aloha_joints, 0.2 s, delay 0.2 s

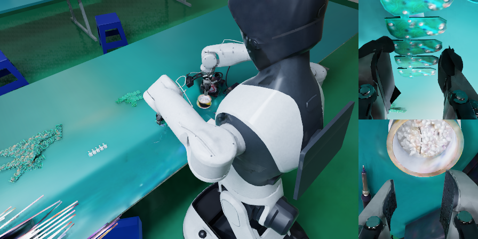R joints 0 -49 -10 -75 -8 -12 74, 476 -257 106, 0 0 -100, 77 -64 0, 40. L joints -9 -99 57 -53 77 -42 9, 516 62 43, 21 10 -97, -41 91 0, 36. Camera -174 501 999, 50 -42 -76, -65 -76 0
[-0.162, -1.722, 0.992, -0.926, 1.351, -0.736, 0.150, 0.30, -0.004, -0.856, -0.173, -1.314, -0.142, -0.218, 1.299, 0.33]

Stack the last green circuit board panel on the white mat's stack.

[-0.163, -1.725, 0.827, -1.070, 0.928, -0.835, -0.338, 0.19, -0.004, -0.856, -0.173, -1.314, -0.142, -0.218, 1.299, 0.34]
